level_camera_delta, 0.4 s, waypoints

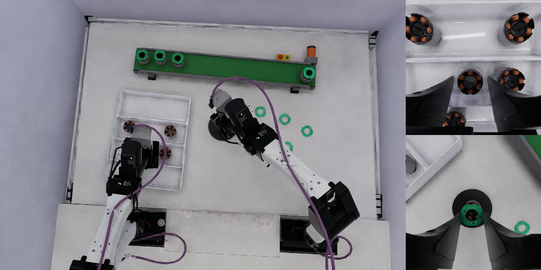R 70 973 203, -45 75 48, 73 0 69, 39. L -202 1021 100, 8 77 64, 99 0 -13, 61. Camera 1064, 0 99 15, 100 0 0

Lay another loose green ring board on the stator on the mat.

R500521500499500498461 L500500500500500500501
